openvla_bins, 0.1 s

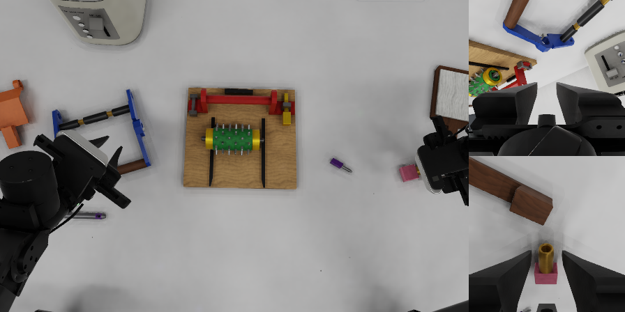R 392 26 758, -12 26 96, 23 94 -23, 38. L -214 -16 646, 31 -56 77, -77 -62 -14, 25. Camera 759, 0 -24 -97

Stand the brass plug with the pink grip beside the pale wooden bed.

128 128 128 128 128 128 97 128 128 128 128 128 128 74
